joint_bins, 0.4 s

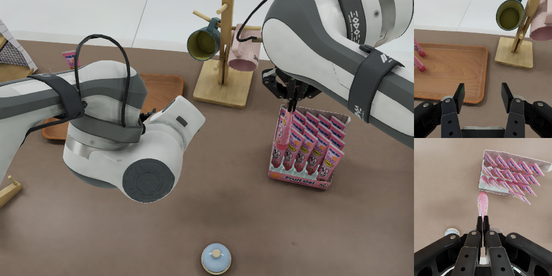R joints 68 5 -36 -94 0 97 29, 486 -101 293, 1 -3 -100, 8 -100 3, 4. L joints -24 -13 -17 -141 79 149 -108, 511 157 196, 80 12 -59, 14 -99 -1, 57. Camera 2 2 851, 57 7 -82, 12 -99 -1

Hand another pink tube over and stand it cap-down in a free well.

126 118 128 113 122 136 97 0 137 136 132 128 142 121 111 170
